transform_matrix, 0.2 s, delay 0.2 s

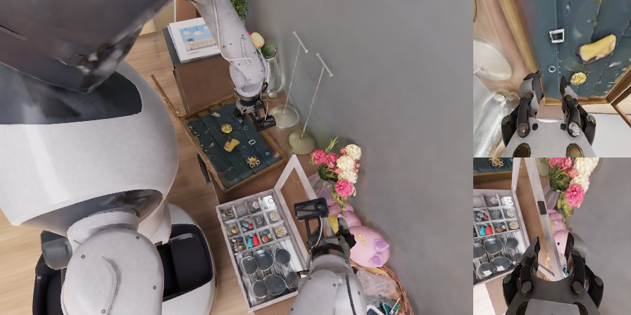R 431 -207 236, 48 60 -64, 87 -23 43, 51. L 392 290 64, 0 0 -100, -99 -14 0, 31. Camera 140 -361 978, 16 48 -86, 95 -31 0
right matrix: -0.104 0.874 0.475 0.431 0.766 -0.235 0.599 -0.207 0.635 0.426 -0.645 0.236; gripper: 0.051
left matrix: 0.141 -0.990 0.005 0.392 -0.990 -0.141 -0.003 0.290 0.004 -0.004 -1.000 0.064; gripper: 0.031

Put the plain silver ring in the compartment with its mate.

right matrix: -0.105 0.874 0.475 0.432 0.765 -0.235 0.600 -0.207 0.636 0.426 -0.643 0.236; gripper: 0.050
left matrix: 0.139 -0.990 0.006 0.392 -0.990 -0.139 -0.003 0.290 0.003 -0.005 -1.000 0.034; gripper: 0.026
